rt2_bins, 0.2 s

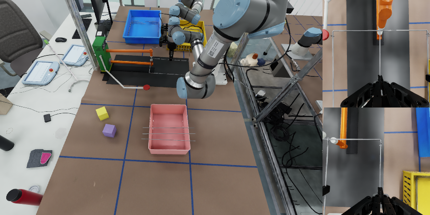R 327 -163 133, 1 1 -100, -3 -100 -1, 4. L 333 3 136, 1 0 -100, -3 -100 0, 4. Camera 386 1100 1007, 1 -58 -82, -100 -4 2

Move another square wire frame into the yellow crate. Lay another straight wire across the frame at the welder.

0 128 128 128 128 128 128 255 128 128 128 128 128 128 255
